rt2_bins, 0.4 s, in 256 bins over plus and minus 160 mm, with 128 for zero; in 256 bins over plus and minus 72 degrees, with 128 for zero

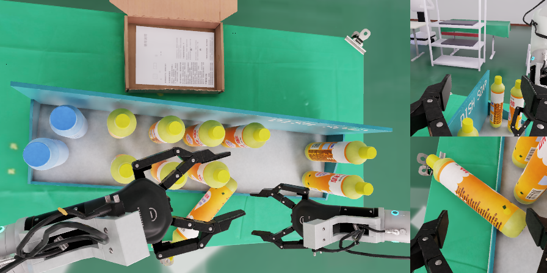R 310 -125 158, 2 74 -67, 100 4 7, 82. L 412 23 448, 22 -98 0, -98 -22 -1, 75. Camera 464 180 889, 2 -26 -96, -3 -96 26

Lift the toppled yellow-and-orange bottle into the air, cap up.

0 116 147 115 112 125 151 61 128 128 128 128 128 128 75
